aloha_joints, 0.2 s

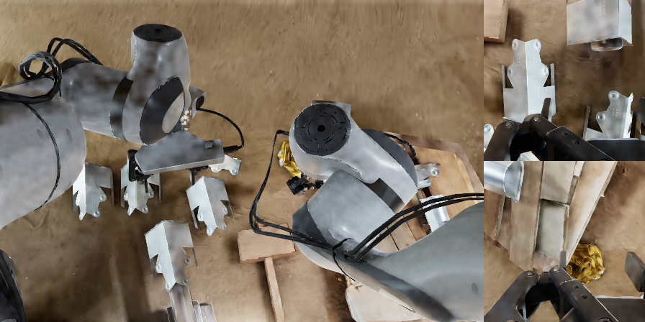R joints 59 -2 -28 -140 -30 144 13, 455 -74 180, 26 -15 -95, -61 74 -28, 61. L joints 1 0 -11 -137 -3 119 -35, 394 224 157, -32 2 -95, -39 91 15, 87. Camera 86 30 975, 43 7 -90, 15 -99 0
[0.014, -0.001, -0.197, -2.393, -0.054, 2.079, -0.603, 1.00, 1.036, -0.042, -0.491, -2.450, -0.522, 2.512, 0.228, 0.70]

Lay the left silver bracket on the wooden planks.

[0.046, -0.086, -0.157, -2.456, -0.112, 2.091, -0.463, 1.00, 1.061, 0.073, -0.464, -2.347, -0.467, 2.518, 0.183, 0.70]
